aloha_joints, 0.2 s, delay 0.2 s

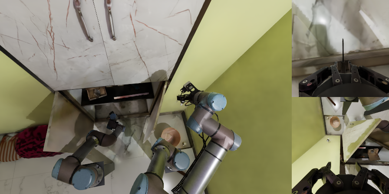R joints 46 -126 110 -95 -70 -41, 380 -366 613, 49 1 -87, -2 100 0, 87. L joints 64 52 7 -158 -87 -18, 605 175 -560, 17 -2 -98, 12 99 0, 42. Camera 75 6 1399, 38 -14 -92, -16 -98 9
[1.109, 0.914, 0.117, -2.758, -1.513, -0.320, 0.48, 0.797, -2.201, 1.926, -1.666, -1.221, -0.716, 1.00]

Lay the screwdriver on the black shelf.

[1.109, 0.916, 0.110, -2.755, -1.513, -0.320, 0.47, 0.797, -2.201, 1.926, -1.666, -1.221, -0.716, 1.00]
